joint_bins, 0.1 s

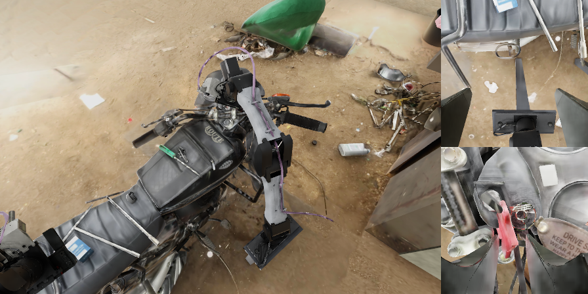R joints -18 121 127 -64 1 -57, 471 -448 209, 50 -18 -85, 51 -73 45, 28. L joints 11 86 111 -87 6 9, 278 300 303, 47 -1 -88, 0 -100 1, 87. Camera -5 4 960, 40 -32 -86, -62 -78 0

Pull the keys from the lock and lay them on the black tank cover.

128 127 127 129 128 128 79 128 128 128 128 128 128 255
